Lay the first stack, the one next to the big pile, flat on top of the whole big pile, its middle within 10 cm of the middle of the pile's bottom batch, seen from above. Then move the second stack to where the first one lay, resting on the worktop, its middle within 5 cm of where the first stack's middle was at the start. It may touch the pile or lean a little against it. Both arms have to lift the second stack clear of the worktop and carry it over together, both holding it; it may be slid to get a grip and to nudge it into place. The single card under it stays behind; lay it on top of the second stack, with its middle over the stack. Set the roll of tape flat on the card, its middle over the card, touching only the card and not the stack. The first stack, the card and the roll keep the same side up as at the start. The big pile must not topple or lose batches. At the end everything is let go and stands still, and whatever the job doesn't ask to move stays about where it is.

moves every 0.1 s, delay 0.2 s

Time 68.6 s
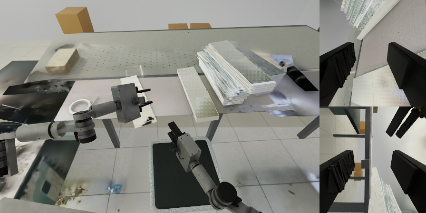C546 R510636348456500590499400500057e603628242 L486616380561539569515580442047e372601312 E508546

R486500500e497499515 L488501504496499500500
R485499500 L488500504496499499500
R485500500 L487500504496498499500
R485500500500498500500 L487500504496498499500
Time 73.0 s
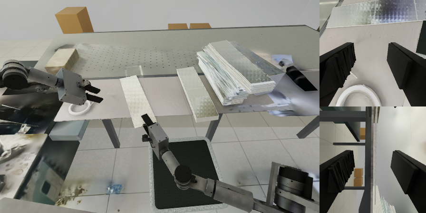C546 R482637360451501587499400501057e584619271 L427620383552576540542518411047e336563304 E508546

L490502496496498499500
L488503494496499499500
L487503494497499500500
L487503494496498500500
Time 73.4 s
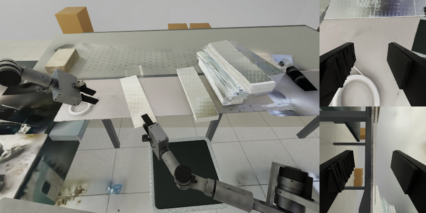C546 R482637360451501587499400501057e584619271 L422620380552577536544512411047e334561301 E508546

L487504494496498500500
L488503495497499500500
L489503495497499500500
L490503495497499499500
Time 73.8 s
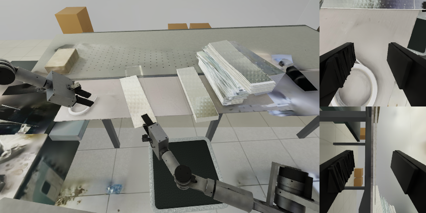C546 R482637360451501587499400501057e584619271 L417622378552579533546507411047e332559298 E508546

L491504495
L493504496499499500500
L493504496
L494503497499499500500
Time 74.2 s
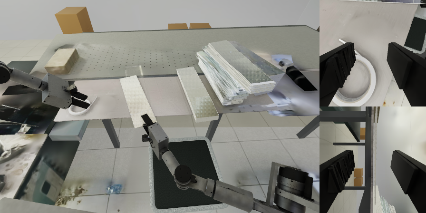C546 R482637360451501587499400501057e584619271 L414623376552580531547504412047e331558296 E508546

L495503497
L495503497499500500500
L495503497
L496502498499499500500
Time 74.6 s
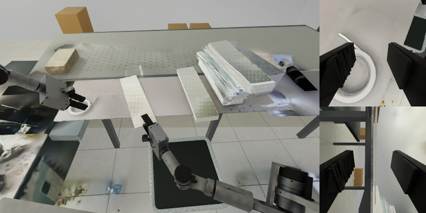C546 R482637360451501587499400501057e584619271 L412624375552580531547503412047e330557295 E508546

L497502498
L497501498e500504498
L497501498499500500500e500504498
L497502498
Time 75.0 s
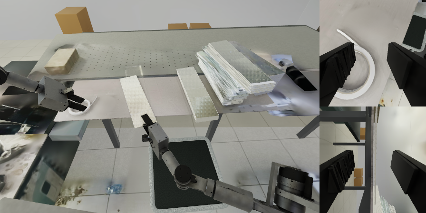C546 R482637360451501587499400501057e584619271 L410625374551580531548503412047e330557294 E508546

L496502498
L497502498499500500500
L497502498
L497502498
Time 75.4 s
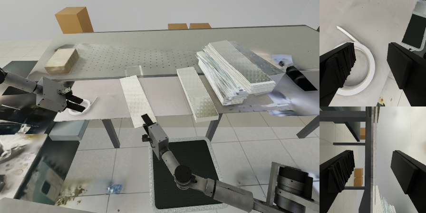C546 R482637360451501587499400501057e584619271 L409626373551581530548502412047e329557293 E508546

L496502498499499500500
L497502498
hold
hold
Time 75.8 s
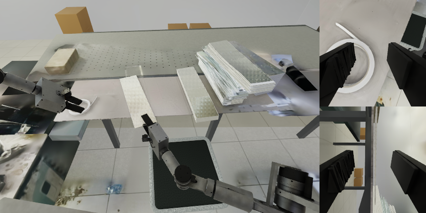C546 R482637360451501587499400501057e584619271 L408627372551581529548501413047e329557292 E508546

hold
hold
R500500500500500500460
R500499500500500500460
R500499500500500500469
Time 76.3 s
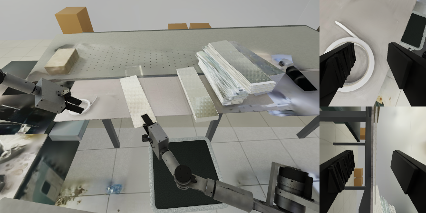C546 R482637360451501587499400501032e584619271 L407627372551581529549501413047e329557292 E508546

R500500500500500500484
hold
hold
hold
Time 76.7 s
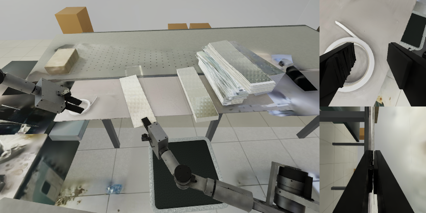C546 R482636361451500587500400500001e584619271 L407627372551581529549501413047e329557292 E508546

L499503500
L498505499
L498509498
L498512498
L498512499
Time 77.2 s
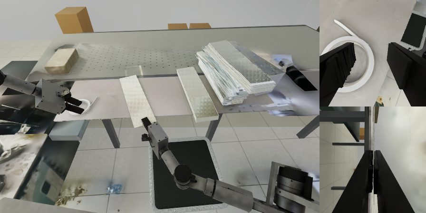C546 R482636361451500587500400500001e584619271 L407628372551581529549501413047e329558292 E508546

L499510500
R500498500 L500507500
R500497500 L500504499
R500492499
